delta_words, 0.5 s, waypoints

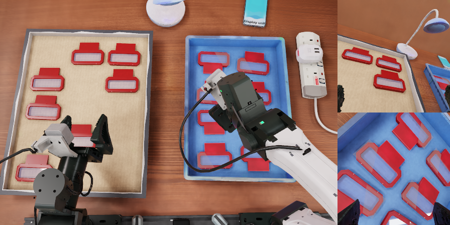R 146 767 276, -5 81 58, 73 -36 57, 68. L -197 712 205, 15 13 98, 93 -34 -10, 91. Camera 888, -1 95 30, 100 1 0

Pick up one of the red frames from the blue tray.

R left 64 down 20 away 52 tipnear 21 ccw 25 tipright 14 close 1
